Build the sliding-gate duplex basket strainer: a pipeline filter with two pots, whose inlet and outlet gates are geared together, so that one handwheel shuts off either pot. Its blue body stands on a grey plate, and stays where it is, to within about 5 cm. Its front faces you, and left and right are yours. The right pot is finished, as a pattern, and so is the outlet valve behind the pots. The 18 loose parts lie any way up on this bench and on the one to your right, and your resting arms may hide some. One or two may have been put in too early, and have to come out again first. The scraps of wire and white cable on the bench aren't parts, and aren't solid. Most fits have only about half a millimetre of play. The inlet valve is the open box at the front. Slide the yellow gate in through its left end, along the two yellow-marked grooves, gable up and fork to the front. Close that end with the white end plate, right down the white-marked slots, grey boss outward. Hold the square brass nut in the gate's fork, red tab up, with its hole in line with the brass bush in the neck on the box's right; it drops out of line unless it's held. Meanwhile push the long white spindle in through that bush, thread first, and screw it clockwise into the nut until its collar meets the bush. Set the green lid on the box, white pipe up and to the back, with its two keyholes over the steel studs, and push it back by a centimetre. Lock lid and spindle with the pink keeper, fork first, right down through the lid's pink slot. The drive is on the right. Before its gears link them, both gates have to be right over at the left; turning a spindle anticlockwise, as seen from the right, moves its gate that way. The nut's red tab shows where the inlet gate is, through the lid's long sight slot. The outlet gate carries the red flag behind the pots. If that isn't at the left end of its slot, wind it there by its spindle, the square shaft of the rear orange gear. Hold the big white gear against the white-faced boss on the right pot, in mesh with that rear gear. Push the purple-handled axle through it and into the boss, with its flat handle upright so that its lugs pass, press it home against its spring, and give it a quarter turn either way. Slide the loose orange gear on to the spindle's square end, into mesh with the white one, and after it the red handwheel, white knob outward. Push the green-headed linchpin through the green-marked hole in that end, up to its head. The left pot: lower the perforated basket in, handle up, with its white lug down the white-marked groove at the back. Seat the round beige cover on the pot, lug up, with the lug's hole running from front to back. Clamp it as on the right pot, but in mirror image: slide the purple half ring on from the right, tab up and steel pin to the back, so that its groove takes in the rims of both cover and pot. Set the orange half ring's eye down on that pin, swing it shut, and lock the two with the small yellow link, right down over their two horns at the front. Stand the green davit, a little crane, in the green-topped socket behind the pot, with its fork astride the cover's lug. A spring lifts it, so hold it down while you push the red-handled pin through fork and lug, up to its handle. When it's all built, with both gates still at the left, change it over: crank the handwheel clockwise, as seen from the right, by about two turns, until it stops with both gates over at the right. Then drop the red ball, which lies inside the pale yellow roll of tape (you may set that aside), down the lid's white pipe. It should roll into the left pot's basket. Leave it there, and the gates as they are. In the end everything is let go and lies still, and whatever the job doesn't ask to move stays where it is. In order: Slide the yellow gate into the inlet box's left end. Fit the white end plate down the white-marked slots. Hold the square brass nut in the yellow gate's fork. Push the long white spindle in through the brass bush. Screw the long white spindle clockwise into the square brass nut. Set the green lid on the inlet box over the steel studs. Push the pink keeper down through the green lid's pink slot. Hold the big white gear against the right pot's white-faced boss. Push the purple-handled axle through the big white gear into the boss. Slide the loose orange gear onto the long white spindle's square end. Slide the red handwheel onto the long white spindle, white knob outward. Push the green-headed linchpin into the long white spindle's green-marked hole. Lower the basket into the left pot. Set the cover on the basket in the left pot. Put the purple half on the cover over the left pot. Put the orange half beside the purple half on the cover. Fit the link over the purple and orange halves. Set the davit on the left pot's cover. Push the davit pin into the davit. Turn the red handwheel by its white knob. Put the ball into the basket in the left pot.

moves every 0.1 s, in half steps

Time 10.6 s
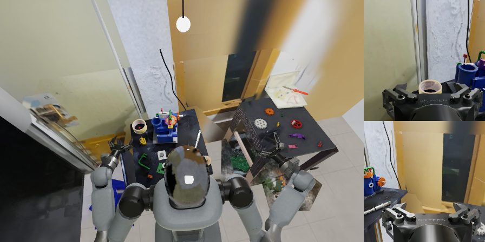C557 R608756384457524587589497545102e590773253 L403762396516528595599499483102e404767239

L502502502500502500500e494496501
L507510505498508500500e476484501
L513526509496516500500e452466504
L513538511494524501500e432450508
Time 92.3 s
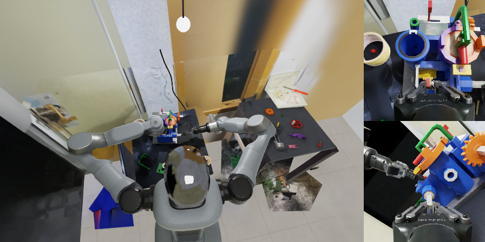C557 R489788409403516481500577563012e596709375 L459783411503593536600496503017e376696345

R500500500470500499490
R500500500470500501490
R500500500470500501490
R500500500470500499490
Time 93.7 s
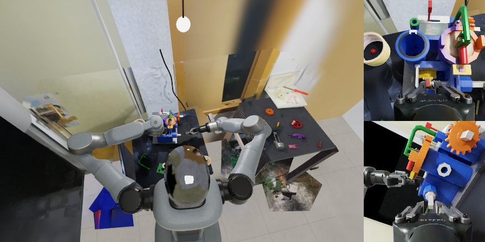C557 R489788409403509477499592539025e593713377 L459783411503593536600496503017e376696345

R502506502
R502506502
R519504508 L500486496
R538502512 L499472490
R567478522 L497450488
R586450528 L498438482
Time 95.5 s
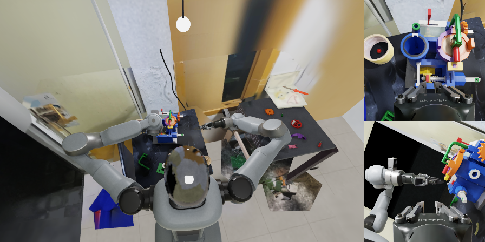C557 R511763406403496476487592538025e612705364 L458774407503593536600496503017e375690342

R508494499500502502500
R510494501
R510494499
R506496501
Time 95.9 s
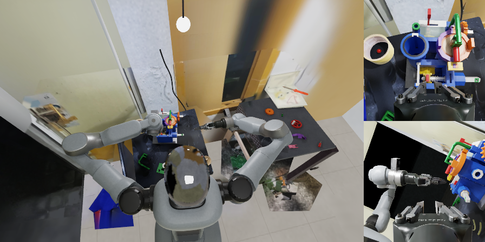C557 R512761405403495476486591538025e613705363 L458774407503593536600496503017e375690342

R504502504 Le502490500
R504504504e506508495 Le502490500
R504504504e506508495
R503506506
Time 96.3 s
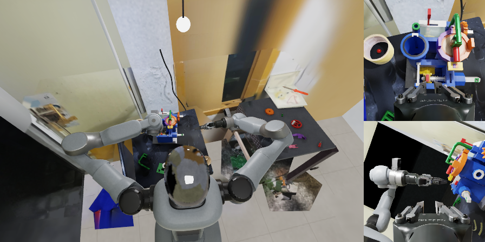C557 R512760405403495476486591538025e613705362 L458774407503593536600496503017e375689342

R502508504
R502506504
R502506504
R502506504
R502506504
R502506504
R502504504
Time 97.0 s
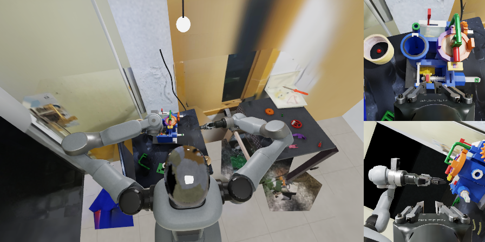C557 R512761405403495477486591538025e614705362 L458774407503593536600496503017e375689341

R502502502
hold
L500498496500510502534
L501498490500520502534
L500498484500528502524
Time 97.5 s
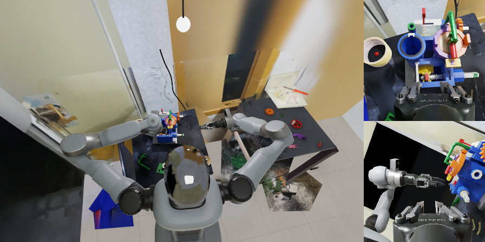C557 R512761405403495477487591538025e614705362 L459773405505593535600497492048e374689340

L499498478498534502507
L501498474498536502500e485488472
L501498474500534502500e486482469
L498504468500534504500
